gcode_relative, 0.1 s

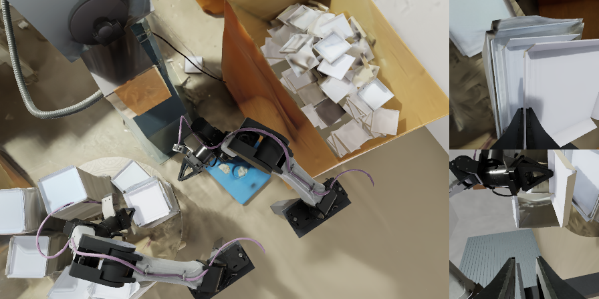R 311 133 251, -25 95 -17, 0 -17 -99, 18. L 320 356 152, 17 -56 -81, -24 -82 52, 2. Camera 146 71 1319, 16 -10 -98, -54 -84 0

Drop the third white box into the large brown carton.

T1 G91 G1 X0.0 Y0.0 Z0.0 A0.0 B0.0 C0.0 S18.2
T2 G91 G1 X0.2 Y-0.3 Z0.1 A0.0 B0.0 C0.0 S0.4
